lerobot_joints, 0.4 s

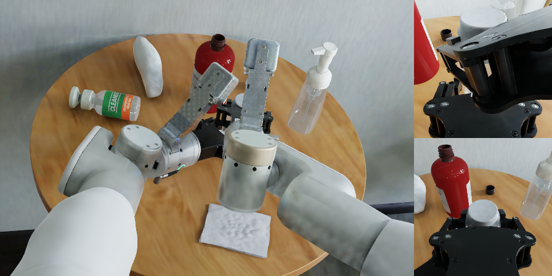R joints 39 -10 -49 -51 42 7 -57, 627 -16 100, 87 -22 -44, -25 -97 0, 43. L joints -46 3 41 -21 -17 -10 -34, 624 -9 37, 56 -70 -43, -78 -63 0, 55. Camera -2 202 717, 67 -18 -73, -11 -98 13
{"right_j1.pos": 39.0, "right_j2.pos": -10.1, "right_j3.pos": -49.2, "right_j4.pos": -50.7, "right_j5.pos": 42.4, "right_j6.pos": 7.4, "right_j7.pos": -57.5, "right_grip.pos": 62, "left_j1.pos": -46.3, "left_j2.pos": 2.8, "left_j3.pos": 40.8, "left_j4.pos": -21.4, "left_j5.pos": -17.1, "left_j6.pos": -10.2, "left_j7.pos": -33.6, "left_grip.pos": 79}

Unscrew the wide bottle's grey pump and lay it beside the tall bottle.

{"right_j1.pos": 39.1, "right_j2.pos": -10.3, "right_j3.pos": -49.2, "right_j4.pos": -50.4, "right_j5.pos": 42.4, "right_j6.pos": 7.4, "right_j7.pos": -57.6, "right_grip.pos": 0, "left_j1.pos": -46.3, "left_j2.pos": 2.8, "left_j3.pos": 40.8, "left_j4.pos": -21.3, "left_j5.pos": -17.1, "left_j6.pos": -10.2, "left_j7.pos": -33.6, "left_grip.pos": 20}
